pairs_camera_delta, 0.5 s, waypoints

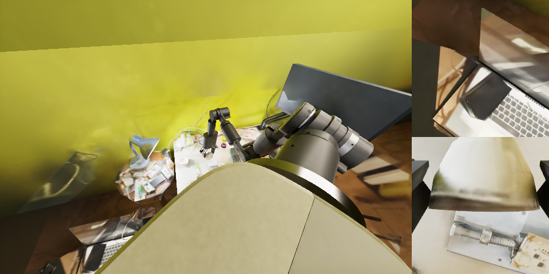R 17 122 996, -6 71 70, 86 -31 39, 58. L -677 545 552, -56 12 82, 66 -53 53, 78. Base. Head -49 46. Camera 876, 0 -70 -72

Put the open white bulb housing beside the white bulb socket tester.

R: position x=-43 y=+27 z=+13 rotation rx=+0.1 ry=-9.9 rz=-10.2 grip=-11 | L: position x=+0 y=+0 z=+0 rotation rx=+0.0 ry=+0.1 rz=+0.1 | base forward=+0 left=+0 turn_left=+0.0
